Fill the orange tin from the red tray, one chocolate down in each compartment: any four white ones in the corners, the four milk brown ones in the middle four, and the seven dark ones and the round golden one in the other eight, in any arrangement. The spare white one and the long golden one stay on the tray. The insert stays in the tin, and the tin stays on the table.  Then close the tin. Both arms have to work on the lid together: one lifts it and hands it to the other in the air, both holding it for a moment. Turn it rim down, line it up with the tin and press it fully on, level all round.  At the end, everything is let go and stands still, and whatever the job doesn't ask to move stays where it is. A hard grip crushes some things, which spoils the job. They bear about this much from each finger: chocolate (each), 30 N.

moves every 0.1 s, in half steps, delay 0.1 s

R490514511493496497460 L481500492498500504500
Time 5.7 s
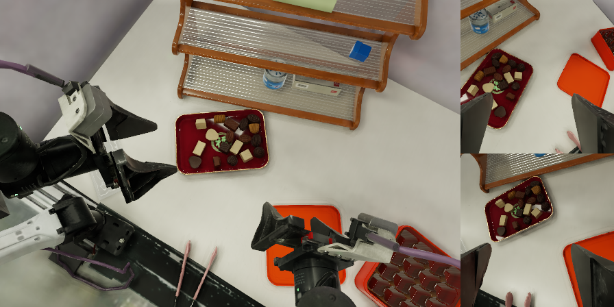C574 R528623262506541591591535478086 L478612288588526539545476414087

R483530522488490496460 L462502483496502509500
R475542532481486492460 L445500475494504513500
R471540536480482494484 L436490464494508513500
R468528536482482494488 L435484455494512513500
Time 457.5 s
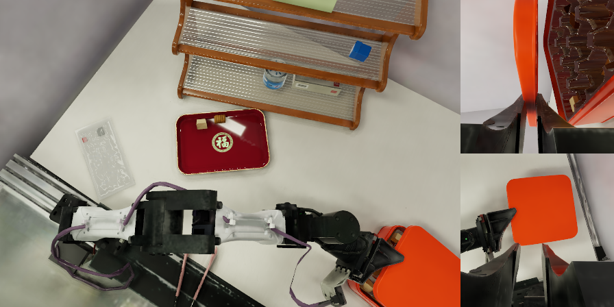C574 R592605222552570549569500427022 L591666238583516447483599504011

L498518501
L499516503
L501508502
hold
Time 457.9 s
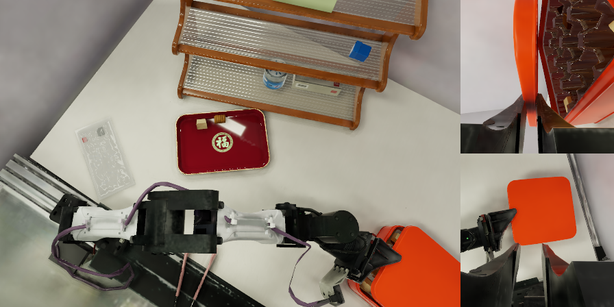C574 R592605222552570549569500427022 L591668238583517446482598504011

hold
L500496500
L500496500
L500496500
L500496500
L500496500
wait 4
L498500501
L497500499
L496502500
L493504500
L491508501
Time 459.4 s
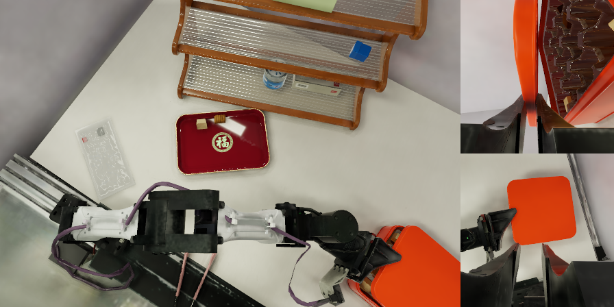C574 R592605222552570549569500427022 L591668238583517446483598504011

L488510500
L488512500501500502490
L486514499
L485510495503502501490
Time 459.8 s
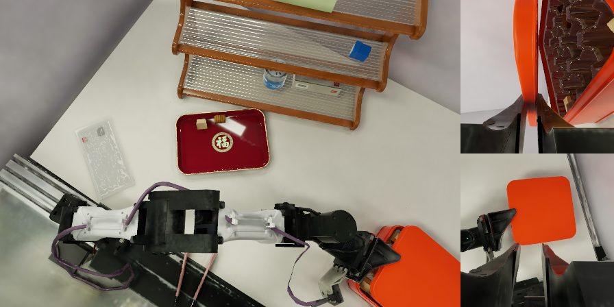C574 R592605222552570549569500427022 L591668238583516446484599505011

L484508489
L487504489
L489500490
L491498493
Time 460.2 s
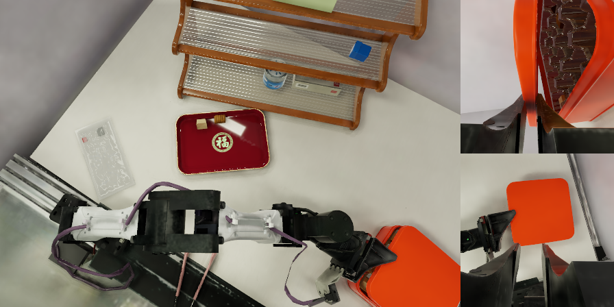C574 R592605222552570549569500427022 L590670238583517446484598505011

L491496493
L492496495
L495494496
L497494499
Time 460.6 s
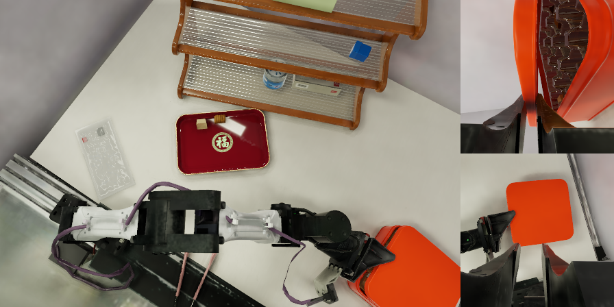C574 R592605222552570549569500427022 L589671238583516446484599506011

L497492499
L497494499
L499494498
L500494500
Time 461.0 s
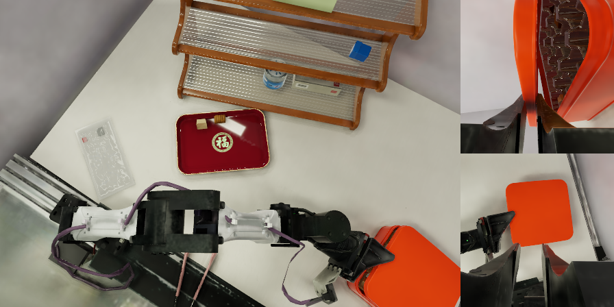C574 R592605222552570549569500427022 L589670238583517446484599506011

L502496499
hold
hold
hold
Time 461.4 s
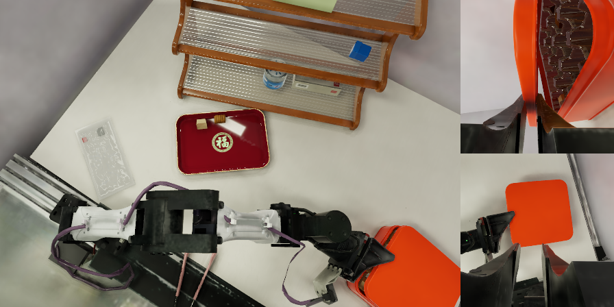C574 R592605222552570549569500427022 L589670238583517446483598506011

L500498500
L500500500501500497490
L500502500
L500502500501500495490
L500504500501502495490
L499506498503502493490
L499506498504502491490
L497508499504502491490
L498512501503502489490
L499514505504500488490
L497518507504500488490
L498526508504500491490
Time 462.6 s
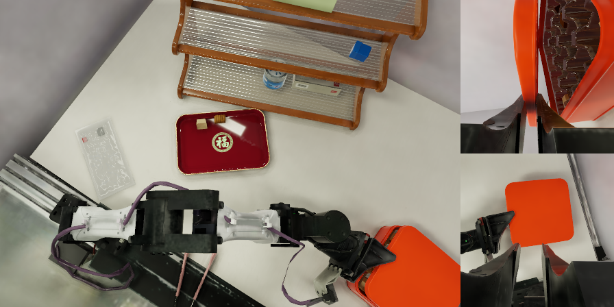C574 R592605222552570549569500427022 L589669238583515446486599506011

L498530508505500492490
L499530505504500495490
L498534504
L498536504
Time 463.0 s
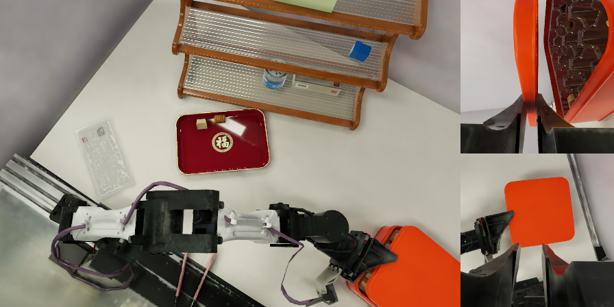C574 R592605222552570549569500427022 L589667238583513446489599506011

L499536505
L498536504
L496538500
L496532500
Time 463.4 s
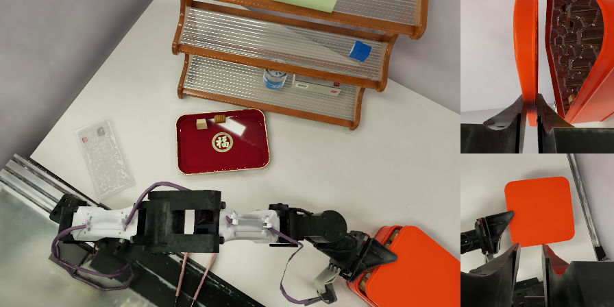C574 R592605222552570549569500427022 L589669238584512446491599508011

L498514501
hold
L503494501
L503494501
